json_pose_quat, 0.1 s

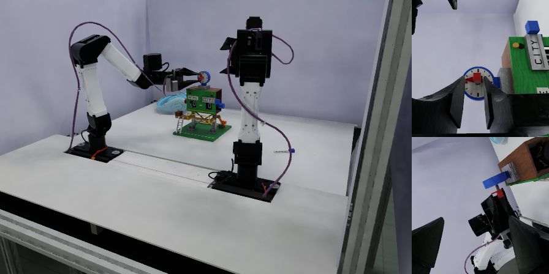R 342 -75 331, 61 69 -40, -40 -17 -90, 90. L 338 40 256, 25 -97 2, 1 -2 -100, 25. Camera -878 -591 513, 84 41 -36, 44 -90 0
{"right": {"position": [0.342, -0.075, 0.331], "rotation": [0.528, -0.751, 0.369, -0.144], "gripper": 0.090}, "left": {"position": [0.338, 0.040, 0.256], "rotation": [0.092, -0.089, 0.696, -0.707], "gripper": 0.025}}

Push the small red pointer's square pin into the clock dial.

{"right": {"rotation": [0.528, -0.751, 0.370, -0.144]}, "left": {"position": [0.339, 0.039, 0.254], "rotation": [0.091, -0.090, 0.696, -0.706], "gripper": 0.000}}
